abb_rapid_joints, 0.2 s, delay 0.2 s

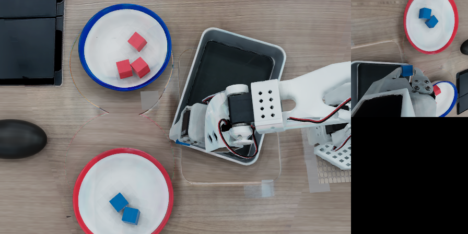R joints -7 -11 29 53 -10, 226 20 67, 32 4 -95, 94 -14 32, 21. Camera 234 124 666, 0 -21 -98, -100 -2 0
MoveAbsJ [-6.7,-10.8,28.5,52.5,-10.3], vmax, fine, tool0;
g_MoveTo 21.0;

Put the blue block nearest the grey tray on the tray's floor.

MoveAbsJ [1.0,-20.5,45.5,45.3,2.1], vmax, fine, tool0;
g_MoveTo 6.4;
